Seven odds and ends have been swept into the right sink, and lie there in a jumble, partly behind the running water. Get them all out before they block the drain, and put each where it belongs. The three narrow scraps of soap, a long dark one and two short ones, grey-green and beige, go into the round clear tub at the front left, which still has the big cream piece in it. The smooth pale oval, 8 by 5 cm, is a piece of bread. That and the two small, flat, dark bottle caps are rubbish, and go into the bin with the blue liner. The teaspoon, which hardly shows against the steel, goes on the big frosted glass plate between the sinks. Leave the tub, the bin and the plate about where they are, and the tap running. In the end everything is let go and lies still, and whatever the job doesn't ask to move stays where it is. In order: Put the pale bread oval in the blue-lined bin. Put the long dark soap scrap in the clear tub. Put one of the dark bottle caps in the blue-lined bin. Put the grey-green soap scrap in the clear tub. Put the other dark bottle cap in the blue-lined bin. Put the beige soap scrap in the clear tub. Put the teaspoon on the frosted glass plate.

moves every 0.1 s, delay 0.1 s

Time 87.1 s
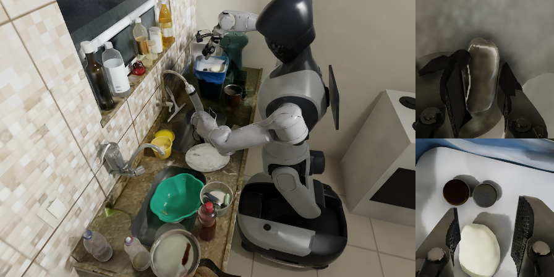C545 R496684618453588492482500598041e602629607 L500780523512595527590501457019e519690438

L501476499501500499490
L500460502504503498490
L499451503506505498490e485479482
L498467502504503499490
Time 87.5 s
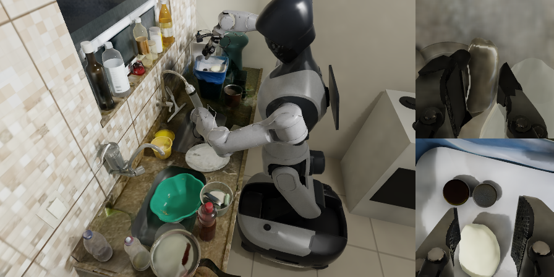C545 R496684618453588492482500598041e602629607 L502770523516594529589499455019e517688434

L497488500
hold
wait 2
R499500489500498500500 L500486494502496500490
R497499478500496499500 L500472489503491499490
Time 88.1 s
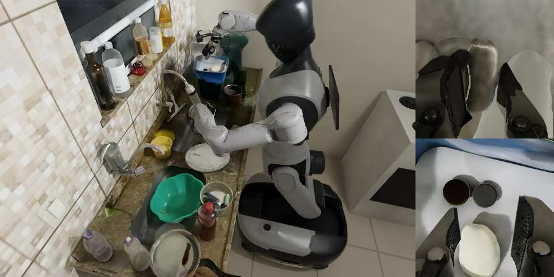C545 R496684617454588491481500598041e602629607 L502763523516593532589500454019e515684430

R496499476501496499500 L499470489503491499490
R496499478501496499500 L500471487503493500490
R497500477501496500500 L500470483502493500490
R496499476501496500500 L499468480502492499490
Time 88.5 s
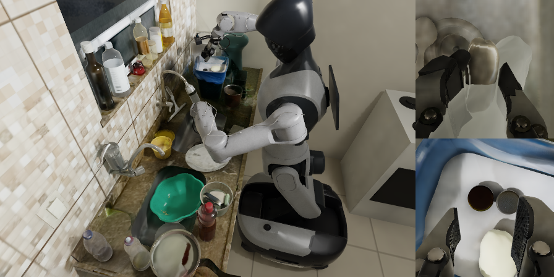C545 R495684609455589490477499597041e601628606 L502752517513592536594500465019e513681420

R497500483501497500500 L499477488502494499490
R497500483501497500500 L499479485501495500490
R497501478500496499500 L500475480500494499490
R496501474501495499500 L498471477500492499490
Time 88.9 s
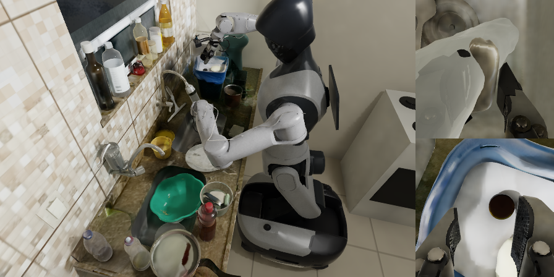C545 R494684601456589489473498596041e601626605 L502743510512591539596499474019e513678410

R496502473501495499500 L498472476501492500490e505494473
R497504471501495499500 L499474474501493500490e507493471
R497504476501496500500 L500480478500494499490
R497506474501495499500 L499482476499494499490
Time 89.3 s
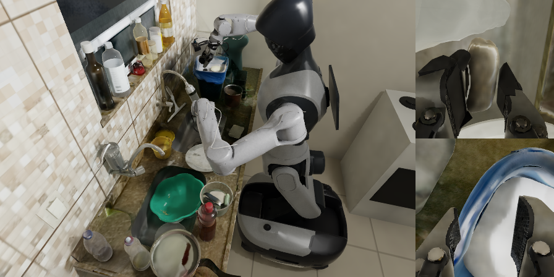C545 R492684591457589487467497594041e598624604 L502733500509591540599498484019e515675399

R497508470501494499500 L499481472500493499490
R498506476500495499500 L498486478500495500490
R498510476500496499500 L499489477500495500490
R497514472501495499500 L500488472500494499490
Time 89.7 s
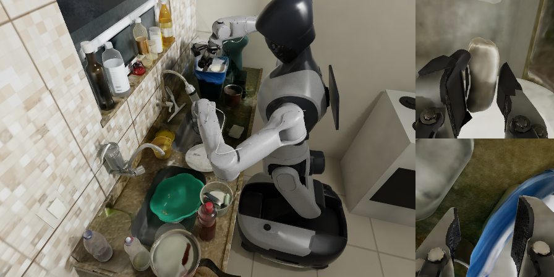C545 R491686582458590485461497592041e595622602 L502727490507591540600496492019e518671390

R499512478501495499500 L498492478499495499490
R499514480501495499500 L499494478499495499490e509487482
R498519476500495499500 L500492472499494499490e514484475
R499526471500494498500 L498491464499492500490
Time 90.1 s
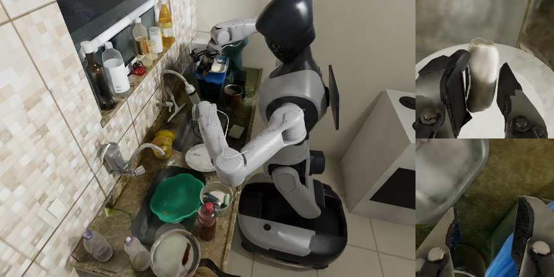C545 R490691573460590484455496589041e592622601 L503723480506592539600494499019e522667381

R499528473501494498500 L500492465499493499490
R499530474501493499500 L500493465499493499490
R500531475501493499500 L500494464498493499490
R501532476500494498500 L501495464498493499490
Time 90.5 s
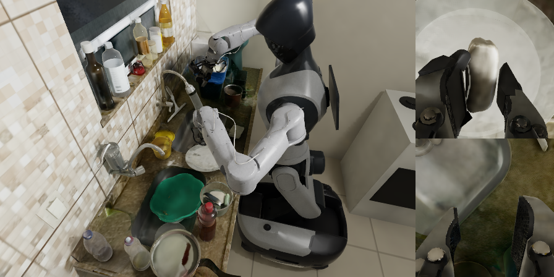C545 R489702563462591481448496585041e585622599 L503720466503593538599493509019e531662370

R500532476500494498500 L501496464498493499490
R500532477500494498500 L501496464498492499490
R501533477500494498500 L501496464498492499490
R500533478500494499500 L502497465497493499490
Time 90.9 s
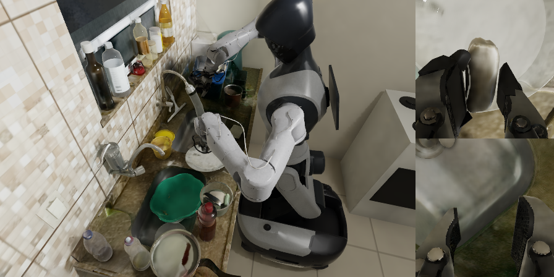C545 R489713554465591478441497581041e577624597 L503719451501594535598492519019e541657362

R500533478501494499500 L502497465497493498490
R500533479501494498500 L502497465497493498490
R500533478500494498500e477516492 L502498464497492499490
R499533478500494498500e478518492 L503498464496492499490
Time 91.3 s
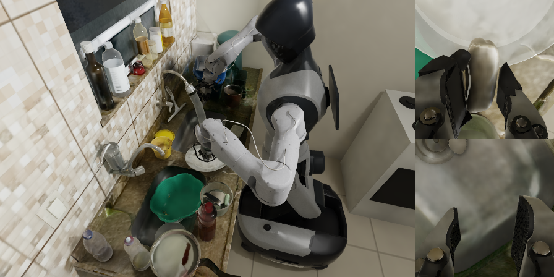C545 R488726546467592477435496576041e569628593 L504718437500595531595490529019e552652356

R499533478500495498500 L504498464496492499490
R497532478500495499500 L505499464496492499490
R497532478500494499500 L505500464495492498490
R496532477500494498500 L507501464494491498490
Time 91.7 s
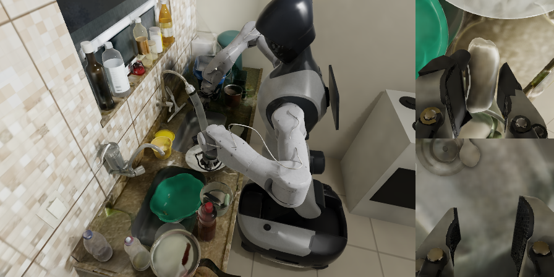C545 R487738538470592475430497571041e560634589 L506717423498597526591491540019e563648353

R495532477500494498500 L507502465494491499490
R493531476500494498500 L508505465493490499490
R492530476500495498500 L508507465492490498490
R490527476500495498500 L509510470492491498490e512485501
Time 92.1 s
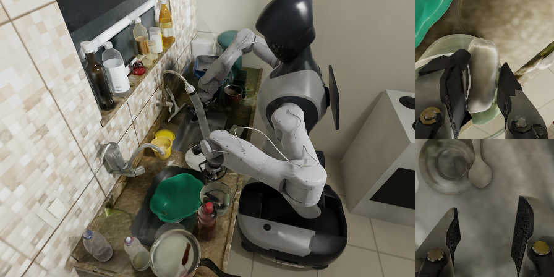C545 R484749530474593473425498566041e552641582 L509718409497599516585494552019e572644352

R490525477501495498500 L508512475493491498490e508485502
R490521479501496499500 L508514481493492498490
R491518481500496499500 L506515485493492498490
R492515484500497498500 L505515491494494499490
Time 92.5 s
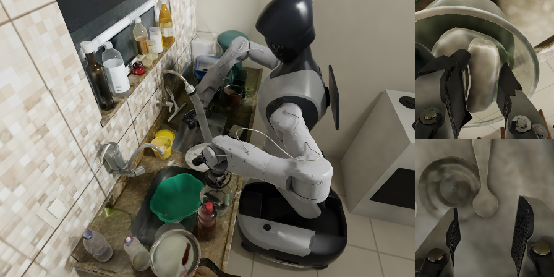C545 R479758522477593472421499562041e545649574 L512723399498600506578498563019e574640352

R492513486500497499500 L504515494495495499490
R494511487 L502509499497497499514
R496509488500498499500 L501503501499499499512
R497507489 L500501500500500500510
